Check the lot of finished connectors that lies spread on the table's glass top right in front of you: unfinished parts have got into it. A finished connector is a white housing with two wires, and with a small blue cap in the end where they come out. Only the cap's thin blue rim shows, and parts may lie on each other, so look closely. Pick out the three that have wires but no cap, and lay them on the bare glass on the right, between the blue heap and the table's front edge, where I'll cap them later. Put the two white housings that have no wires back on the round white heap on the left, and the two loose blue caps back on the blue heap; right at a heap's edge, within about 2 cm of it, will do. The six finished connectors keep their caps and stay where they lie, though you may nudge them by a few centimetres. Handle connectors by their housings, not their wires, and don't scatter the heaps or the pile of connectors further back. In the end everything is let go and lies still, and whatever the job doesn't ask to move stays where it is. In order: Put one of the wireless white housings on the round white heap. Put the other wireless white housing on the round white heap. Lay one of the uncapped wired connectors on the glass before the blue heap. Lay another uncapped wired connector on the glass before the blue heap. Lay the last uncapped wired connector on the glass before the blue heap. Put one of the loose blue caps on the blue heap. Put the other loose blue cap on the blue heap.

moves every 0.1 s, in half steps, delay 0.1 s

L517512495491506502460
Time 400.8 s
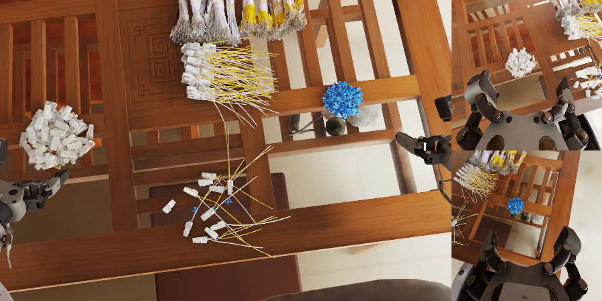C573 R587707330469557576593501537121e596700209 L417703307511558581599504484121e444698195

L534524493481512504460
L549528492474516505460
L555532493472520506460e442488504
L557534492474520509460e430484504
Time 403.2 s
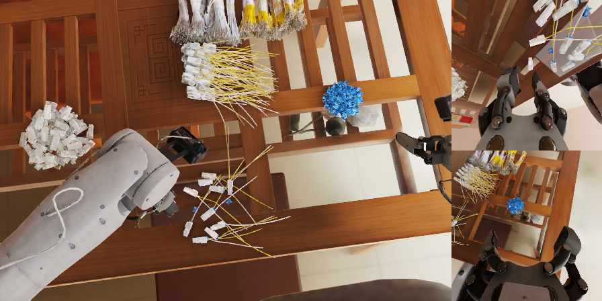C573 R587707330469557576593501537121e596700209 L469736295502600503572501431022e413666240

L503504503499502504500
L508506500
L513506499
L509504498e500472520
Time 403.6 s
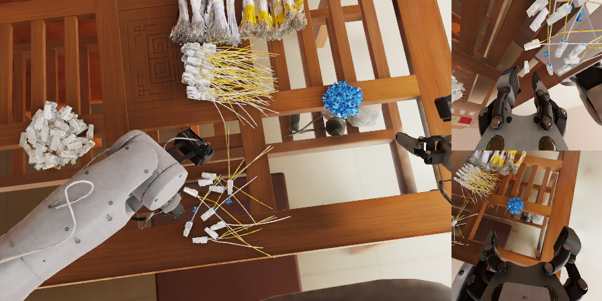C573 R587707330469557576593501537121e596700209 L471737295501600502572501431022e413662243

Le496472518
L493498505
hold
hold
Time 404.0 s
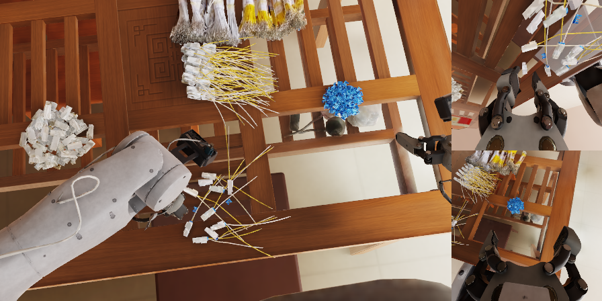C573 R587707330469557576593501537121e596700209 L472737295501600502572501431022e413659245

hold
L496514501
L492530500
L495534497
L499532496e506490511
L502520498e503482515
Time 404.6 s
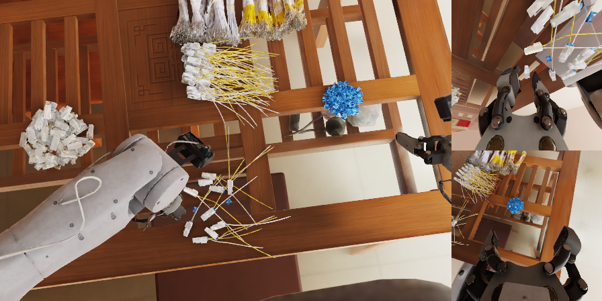C573 R587707330469557576593501537121e596700209 L471742295501600502572501431022e414660245

L496506501
L500500500500500502478
L502500498500500500478
L502500500500502500490
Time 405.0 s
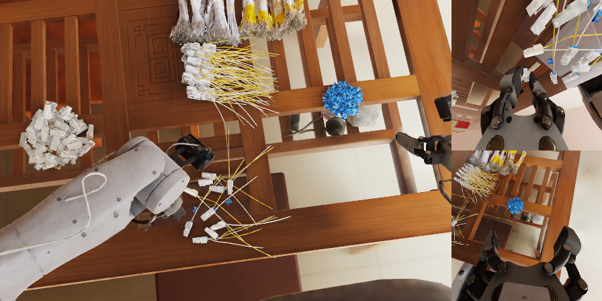C573 R587707330469557576593501537121e596700209 L471744295500600502572501431010e414658246

L502500500500502500491
L500500500500500500491
L500500500500500500491
L500486500
L500472500
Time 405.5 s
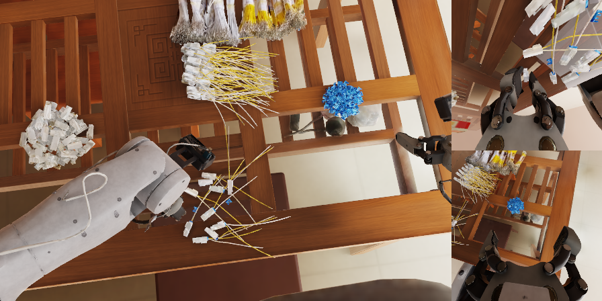C573 R587707330469557576593501537121e596700209 L471744295500600502572501430010e414657246

L502460502
L502456502e489460512
L500472502e491466512
L495488505
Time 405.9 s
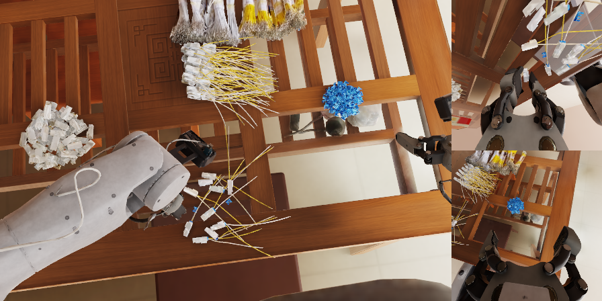C573 R587707330469557576593501537121e596700209 L471737295500600502572501431010e412653247

hold
hold
hold
L486484507
L474468515
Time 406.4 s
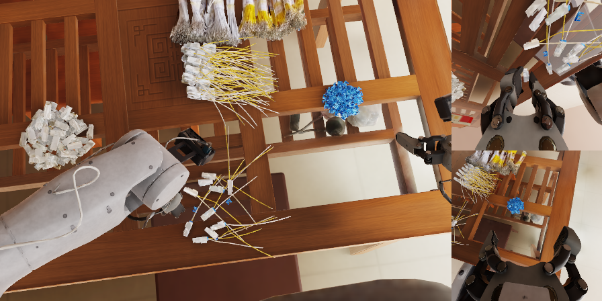C573 R587707330469557576593501537121e596700209 L471736295500600502572501430010e411651248

L457462528502498498491
L450464532505496497491e475460495
L441476537505494497491e475460493
L436484540504496499491
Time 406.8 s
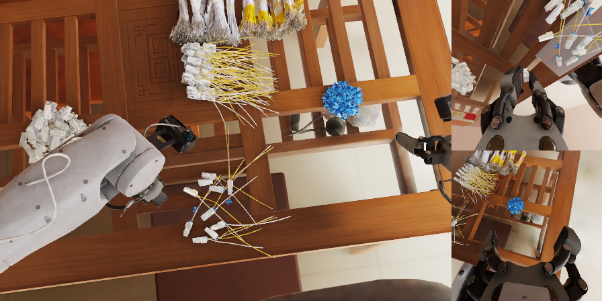C573 R587707330469557576593501537121e596700209 L462729300502600503573501431010e407646246

L435494537504494499491
L439496538505494497491
L439496538505494495491
L437494538507492495491
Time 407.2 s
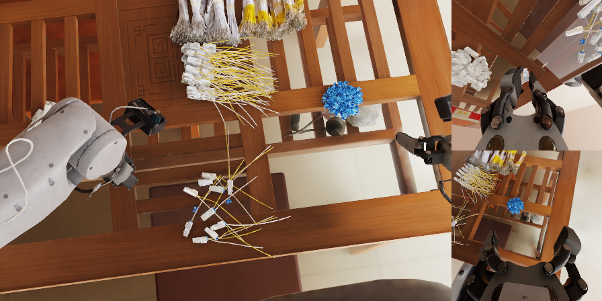C573 R587707330469557576593501537121e596700209 L450728307504600506574501433010e404643244

L437494538507492495491
L439496538505494495491
L436496540505494497491
L436496540507492497491
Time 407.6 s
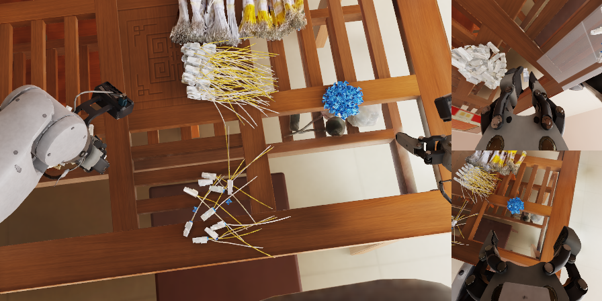C573 R587707330469557576593501537121e596700209 L438727315507599510577501436010e401642242

L437494538507492495491
L437494538505494495491
L437496538505494497491
L441496539507494497491
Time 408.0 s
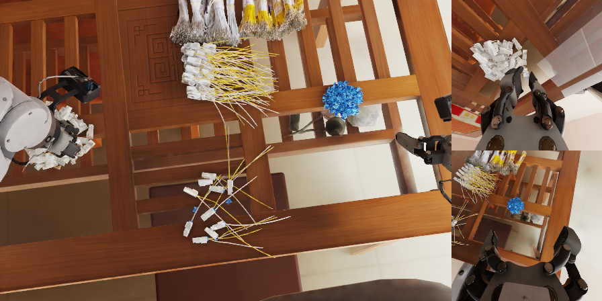C573 R587707330469557576593501537121e596700209 L425727322509599514579501439010e401642242

L464496525504496499491
L469500520502496498491
L471504522503498497491
L465504521505496497491
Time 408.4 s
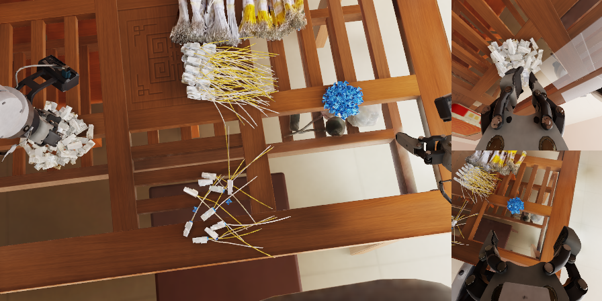C573 R587707330469557576593501537121e596700209 L417727327510598517581502441009e403642243

L477504513
L486512509
L492516509
L493516505500498500491
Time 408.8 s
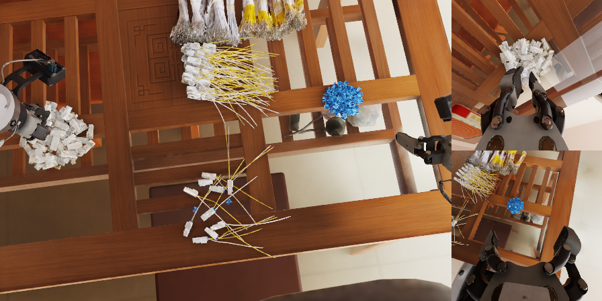C573 R587707330469557576593501537121e596700209 L412728330511597519582502442009e404643245

L493516503
L494516501
L494516501
L493514503
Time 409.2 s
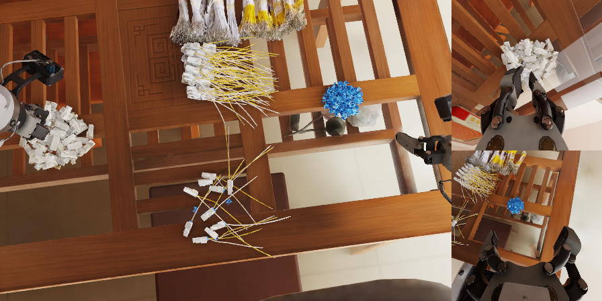C573 R587707330469557576593501537121e596700209 L411730331511597520582502443009e406644246

L496512501
L498508500500500500514
L500504498500500500512
L500502498500500500509
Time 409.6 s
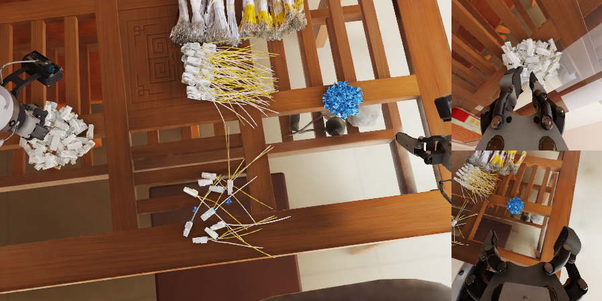C573 R587707330469557576593501537121e596700209 L410732332511597520582502443016e407645247

hold
hold
hold
hold
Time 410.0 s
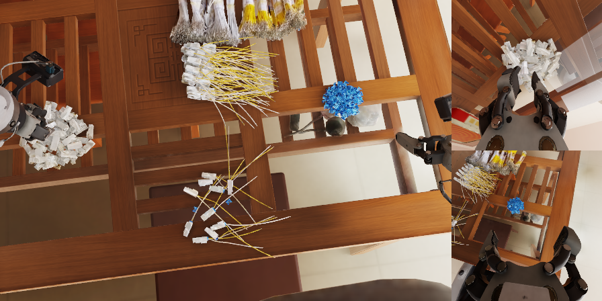C573 R587707330469557576593501537121e596700209 L410732331511597520582502443020e407644246

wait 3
L515486495
L531470490
L550464488500510500494
L560466486500516500494
L565484483498520500500
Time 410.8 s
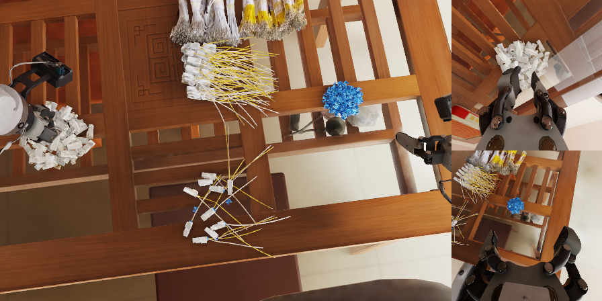C573 R587707330469557576593501537121e596700209 L417728329511598519580502440017e404643244

L565496481498524500500
L566506477498526502500
L570508478498526502500
L570510478497528503500
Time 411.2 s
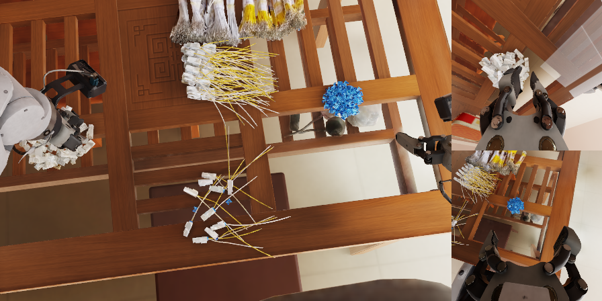C573 R587707330469557576593501537121e596700209 L430727325514598516570502428015e403642244

L568510478497528503500e511518504
L569510476498528502500e513520505
L572510478498526500500
L570508478500526502500
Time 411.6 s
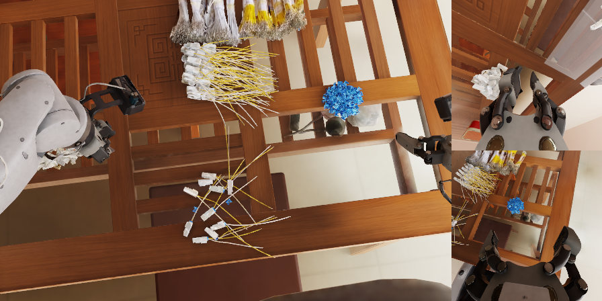C573 R587707330469557576593501537121e596700209 L443729321515598512554502416015e406645245

L570510478499526504500
L569512476497528503500
L569512476498528502500
L566510477498526502500
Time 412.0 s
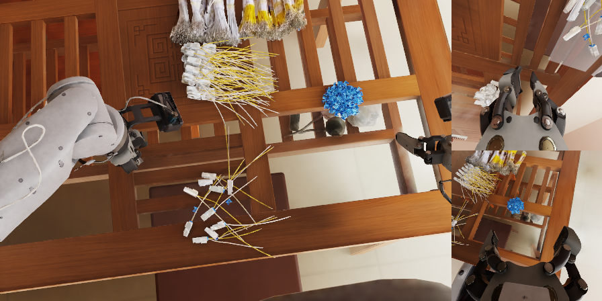C573 R587707330469557576593501537121e596700209 L457731316515599508537502407015e410646248

L569510476497526503500
L569510476499528504500e532522515
L568510478500526502500e532522513
L544508487500514500500
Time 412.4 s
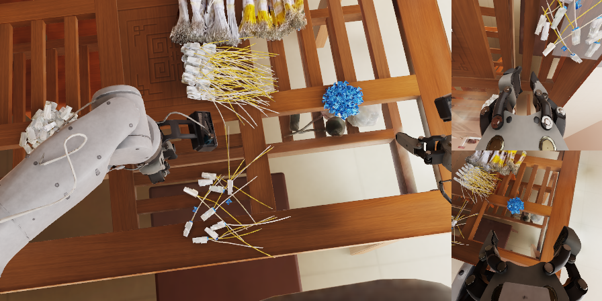C573 R587707330469557576593501537121e596700209 L470733312514599505519502402015e415649252

L535506489500510500500
L535510487500510502500
L542510486500512502500
L526508491500508502500
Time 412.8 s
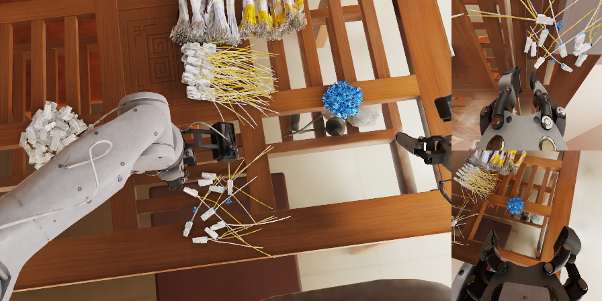C573 R587707330469557576593501537121e596700209 L478734310514599504511502401015e419651253

L518506492
L516508493
L518508494
L516506493498502500500
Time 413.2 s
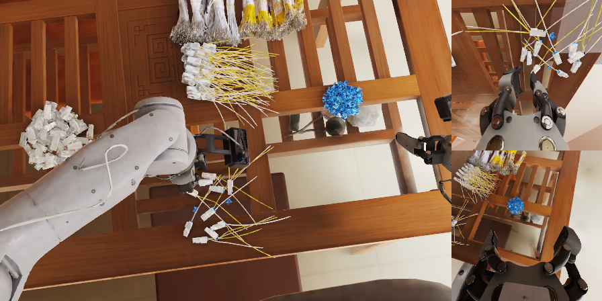C573 R587707330469557576593501537121e596700209 L483736308514599503509502400015e421652255

L511506494
L511506494
L513506495500502502500
L511506496
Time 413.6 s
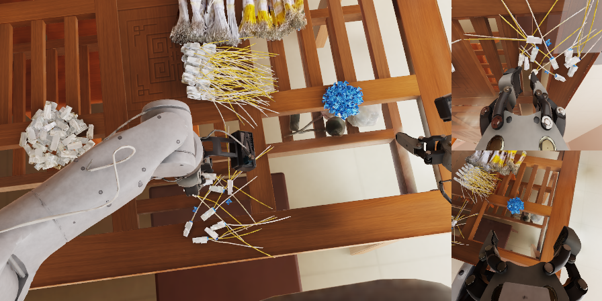C573 R587707330469557576593501537121e596700209 L485737307514599502508501400015e423653255

L504504499
hold
hold
hold
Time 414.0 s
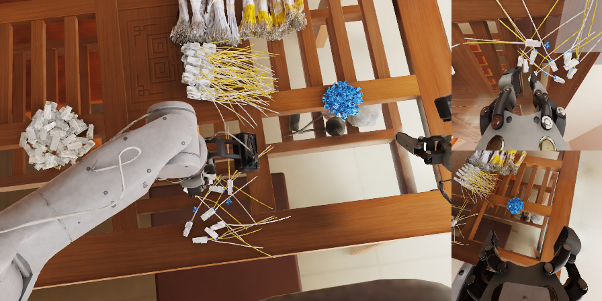C573 R587707330469557576593501537121e596700209 L486737307513599502507501400015e424653255

hold
L500512500500502500500
L498526500500504500500
L498530498
L500526498
L502514498
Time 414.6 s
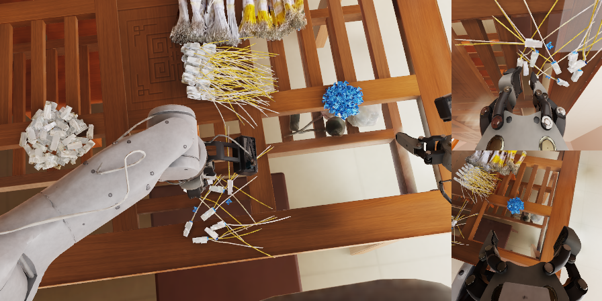C573 R587707330469557576593501537121e596700209 L486742307513599502506502400015e425655255

L500508498
L500502500500500500485
L502502498500500500485
L502500498500500500492
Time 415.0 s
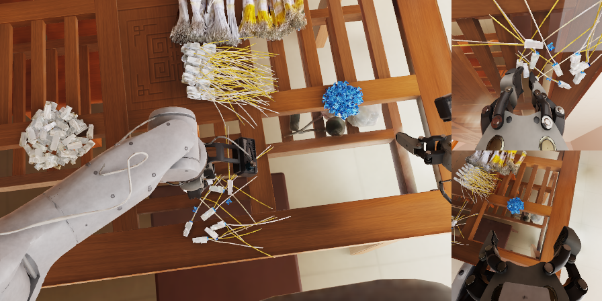C573 R587707330469557576593501537121e596700209 L486743307513599502506502400009e425655255

L500500500500500500492
L500500500500500500492
L500488500
L500476500
L502462502
L501456504
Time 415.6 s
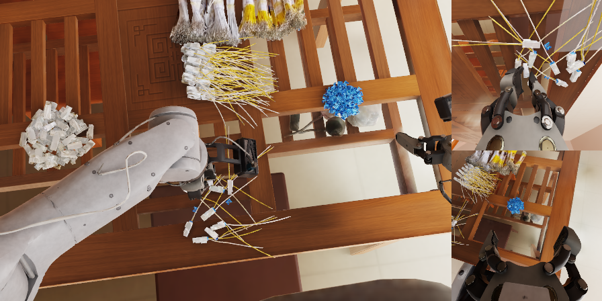C573 R587707330469557576593501537121e596700209 L486741306513599502506501400009e425654255

L501472506
L499490506
hold
hold
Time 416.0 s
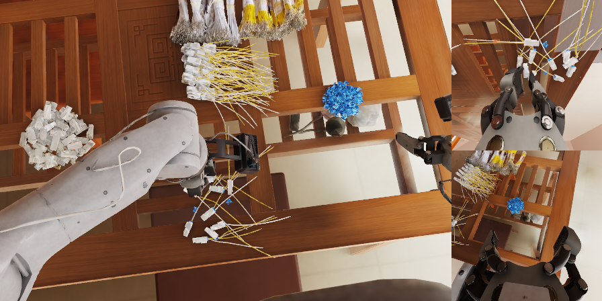C573 R587707330469557576593501537121e596700209 L486736307513599502506501400009e423652255

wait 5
L487482505
L474466509
L456460515502494498492
L448464515500490498492
L437476517500482500492
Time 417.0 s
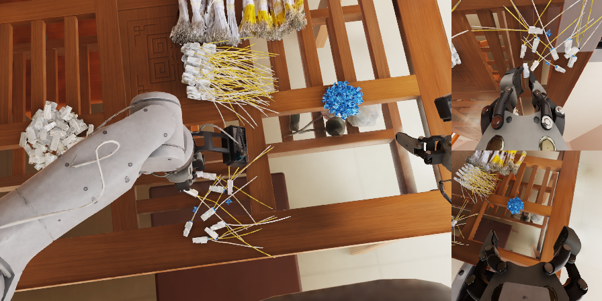C573 R587707330469557576593501537121e596700209 L480730308514599503508501400009e419649254

L437484519500478498492
L435492517500476498492
L432496520500474498492
L433498518501474496492
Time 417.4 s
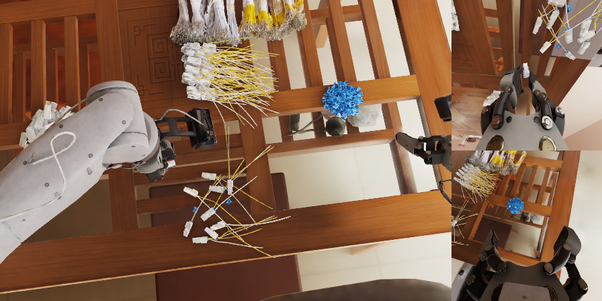C573 R587707330469557576593501537121e596700209 L467727312514599505524502403009e412647250

L433500516501474496492
L433500516500474498492
L433500516500474498492
L433500516500474498492
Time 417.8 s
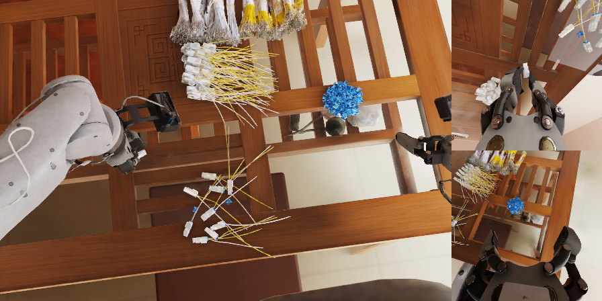C573 R587707330469557576593501537121e596700209 L453727316515598509541502409009e407646246

L433500516500472498492
L433500516500472498492
L433500516500474498492
L433500518503474497492
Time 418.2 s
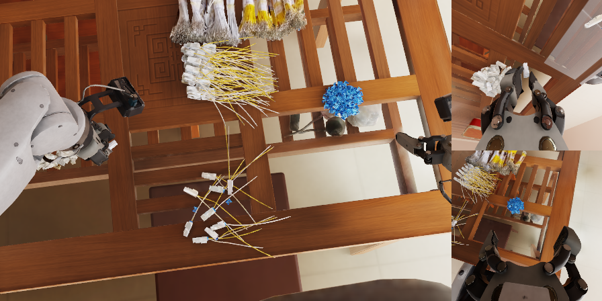C573 R587707330469557576593501537121e596700209 L440726320514598512558502418009e403645243

L433500518503474497492
L431500516500474498492
L435500515500474498492
L461500510500484498492
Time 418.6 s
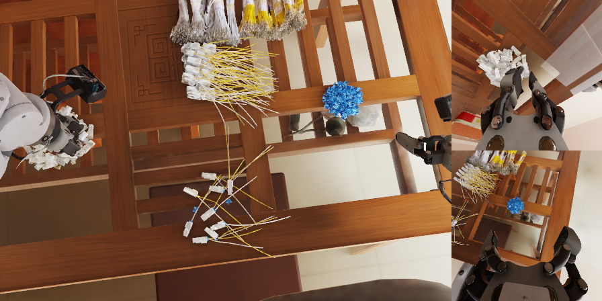C573 R587707330469557576593501537121e596700209 L426726323513598516572502430009e401645241

L466504507500486500492
L465508509502486498492
L463508509502486498492
L472508504500490500492
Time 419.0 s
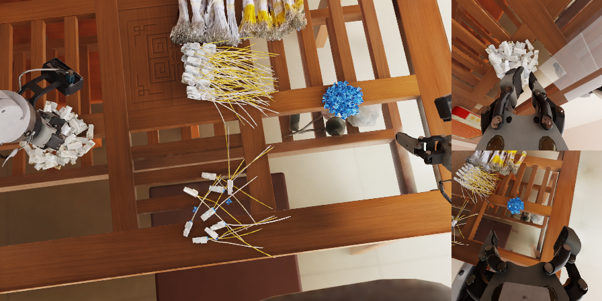C573 R587707330469557576593501537121e596700209 L419726326512597519579502438009e401645240

L485512503e506516501
L491516502500496500492e508518502
L494520501
L494516501
